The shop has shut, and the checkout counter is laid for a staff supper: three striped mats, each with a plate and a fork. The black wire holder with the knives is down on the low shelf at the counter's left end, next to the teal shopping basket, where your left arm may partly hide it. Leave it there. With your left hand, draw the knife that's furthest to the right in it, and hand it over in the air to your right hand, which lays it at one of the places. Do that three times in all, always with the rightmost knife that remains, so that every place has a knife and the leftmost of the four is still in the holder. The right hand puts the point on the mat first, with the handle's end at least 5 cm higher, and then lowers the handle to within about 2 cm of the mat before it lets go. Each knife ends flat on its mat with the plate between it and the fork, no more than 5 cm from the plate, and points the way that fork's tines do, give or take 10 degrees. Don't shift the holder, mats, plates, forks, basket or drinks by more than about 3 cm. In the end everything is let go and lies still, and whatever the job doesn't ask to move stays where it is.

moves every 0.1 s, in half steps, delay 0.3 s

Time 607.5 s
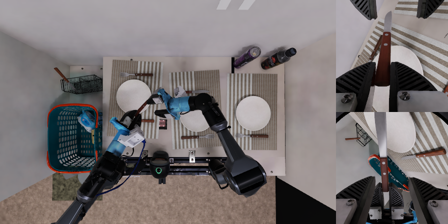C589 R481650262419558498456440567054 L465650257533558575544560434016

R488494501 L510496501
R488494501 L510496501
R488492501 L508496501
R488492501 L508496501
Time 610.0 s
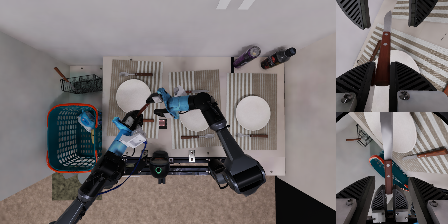C589 R481650263418558499457441568054 L468650257535557574542561433016

R492496501 L504498502
R492494501 L504498502
R492494501 L504498502
R492494501 L504498502
R492496501 L504498502
R492496501 L504498502
R494496500 L504498502
R494496500 L504498502
R494496500 L504498502
R494496500 L504498502
R494496498 L504498502
R494498498 L504498502
R496498498 L504498502
R482500501502500504500 L504498500
R472504502504498504500 L504498500
R470506502504498504500
R472508502504498504492
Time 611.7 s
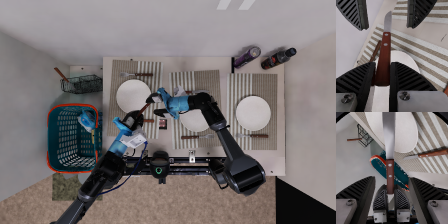C589 R480650263418557499458441568054 L468650257535557574542561433016

R476506502504498502492
R478506501504498502495
R482504501
R482504501
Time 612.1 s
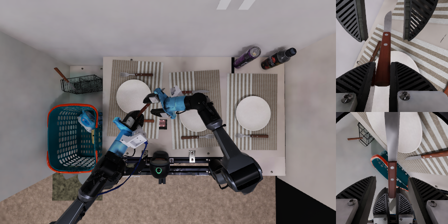C589 R477651263417556499459439568050 L468650257536557574542561433016

R482504501
R482504499
R486502499502500502460
R490498499502500502460
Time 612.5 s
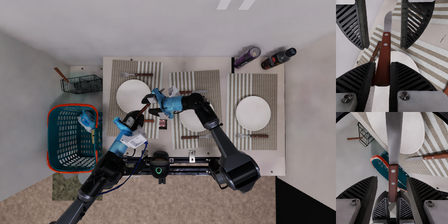C589 R474653264417556500458439567047 L468650256536557574542561433016

R494498500502498502467
R494496500502500502486
R494496500502500502486
R494496500502500502486
